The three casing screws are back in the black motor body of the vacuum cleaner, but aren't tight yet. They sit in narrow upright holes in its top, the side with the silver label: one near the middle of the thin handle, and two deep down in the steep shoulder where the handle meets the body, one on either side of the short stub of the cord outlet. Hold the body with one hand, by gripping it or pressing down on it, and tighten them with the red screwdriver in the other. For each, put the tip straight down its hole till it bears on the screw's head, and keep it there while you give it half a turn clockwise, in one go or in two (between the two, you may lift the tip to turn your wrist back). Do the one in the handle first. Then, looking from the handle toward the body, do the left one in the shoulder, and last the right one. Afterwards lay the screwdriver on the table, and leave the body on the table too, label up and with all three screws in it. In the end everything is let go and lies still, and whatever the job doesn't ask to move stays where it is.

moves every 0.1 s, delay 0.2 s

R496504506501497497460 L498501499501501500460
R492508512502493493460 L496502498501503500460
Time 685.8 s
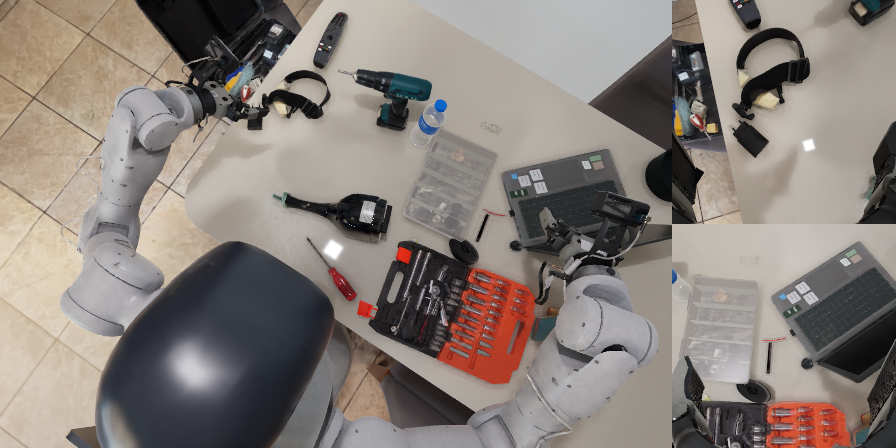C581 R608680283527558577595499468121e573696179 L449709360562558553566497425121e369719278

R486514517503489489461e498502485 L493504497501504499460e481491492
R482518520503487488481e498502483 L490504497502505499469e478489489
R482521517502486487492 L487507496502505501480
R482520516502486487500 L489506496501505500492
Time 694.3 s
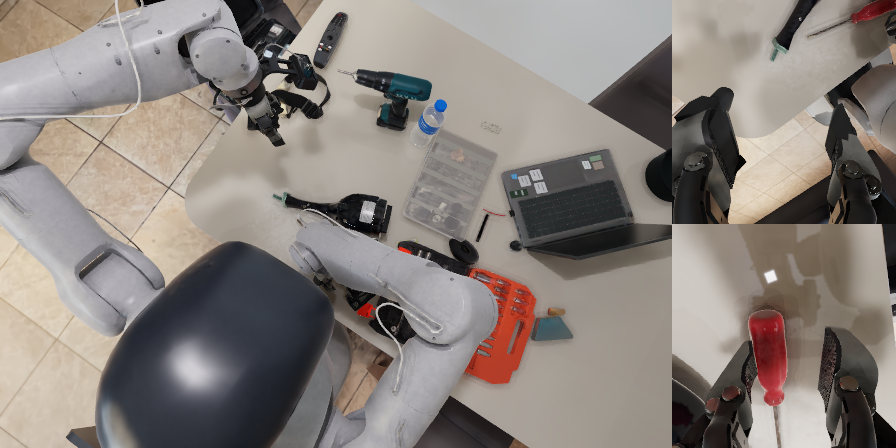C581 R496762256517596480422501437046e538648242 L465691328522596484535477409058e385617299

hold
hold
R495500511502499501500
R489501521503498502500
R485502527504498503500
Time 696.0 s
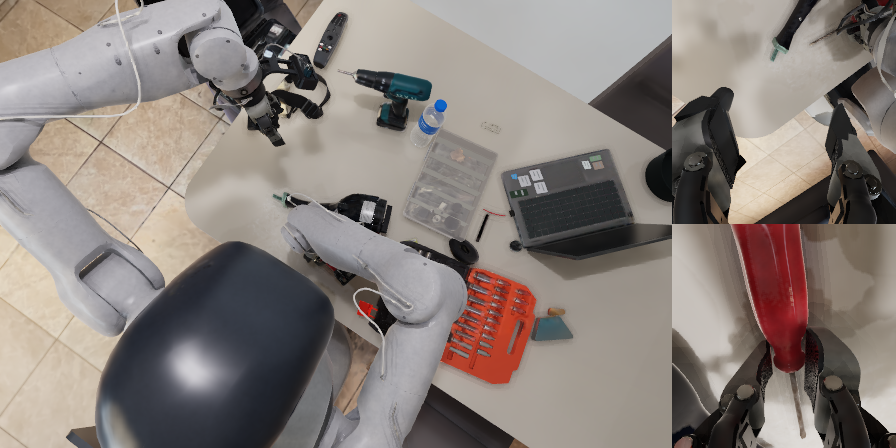C581 R488772272512598488425501434023e531658247 L465691328522596484535477409058e385617299

R499500500500500500479
R499491499
R500482500
R500465500
R500453501
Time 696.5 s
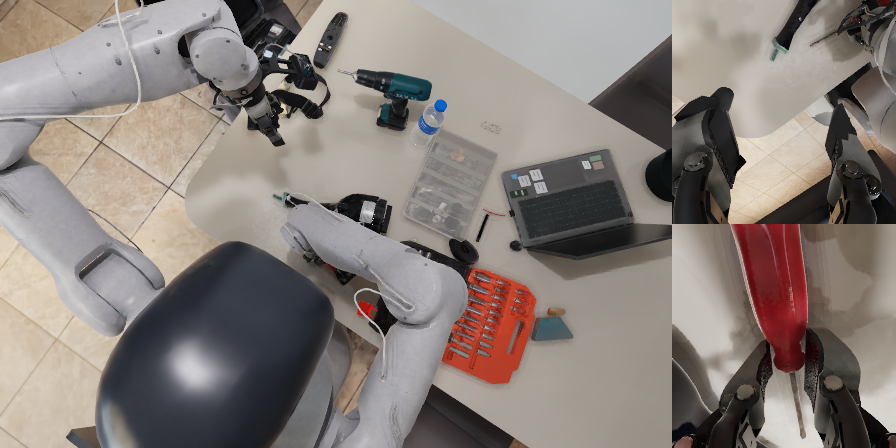C581 R488770272512598488425501434023e531657247 L465691328522596484535477409058e385617299

R500467502
R501488502
hold
hold
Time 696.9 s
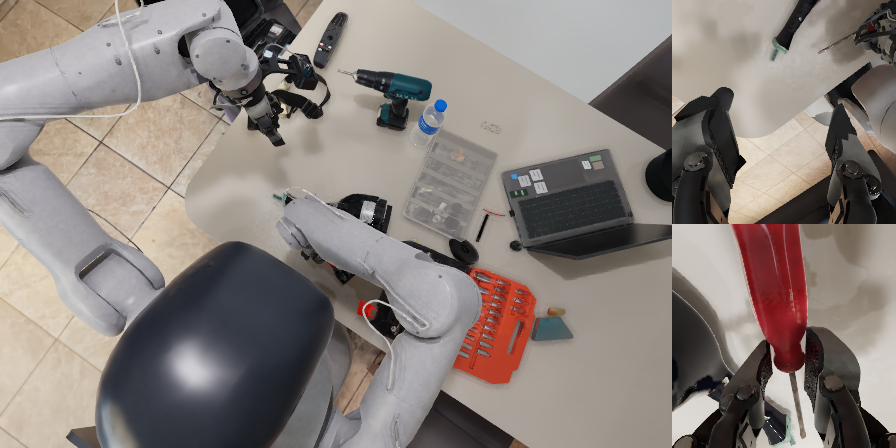C581 R487757273512599488425501434023e534649244 L465691328522596484535477409058e385617299

hold
R503490494497504505490
R506481488494508509490
R509474487493511511490
R508472486492512512490
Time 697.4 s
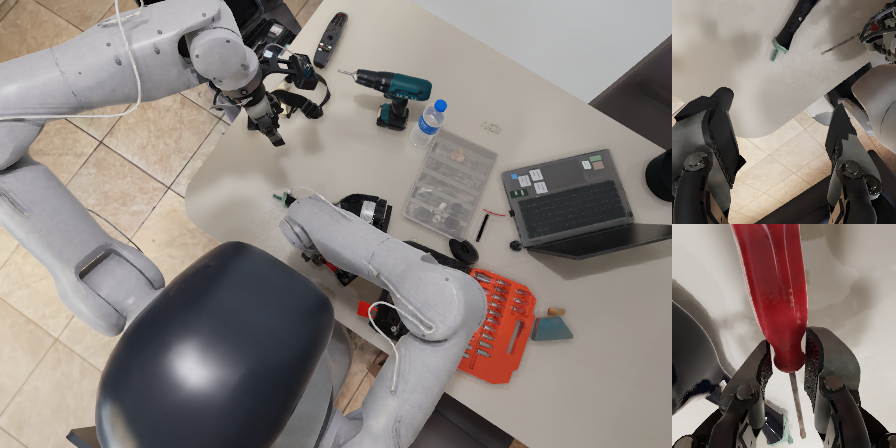C581 R488755270507598484423496437023e537648242 L465691328522596484535477409058e385617299

R508472487491513513490
R508474488491513512490
R507475490491514511490
R506475490491514511490
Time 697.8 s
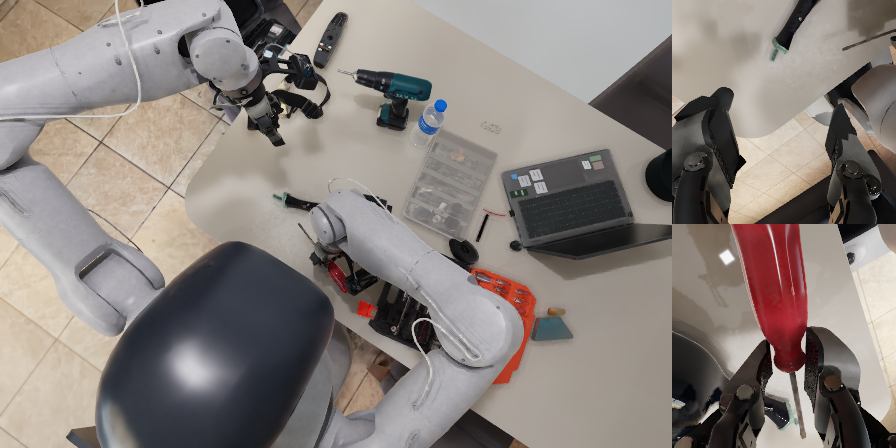C581 R490744264487595472416474453023e549647234 L465691328522596484535477409058e385617299

R505476492491514511490e516496481
R505478493490514510490e513495483
R506480496490515508490
R505480497490515508490
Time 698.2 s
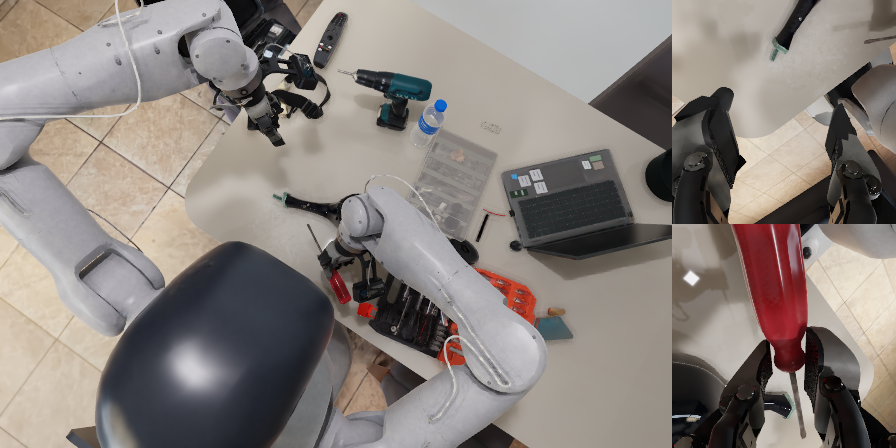C581 R491734259466586463414455474023e558647226 L465691328522596484535477409058e385617299

R504481497490515508490
R502482498489515508490
R501483499489516507490e507498489
R501485499489516506490e505496489
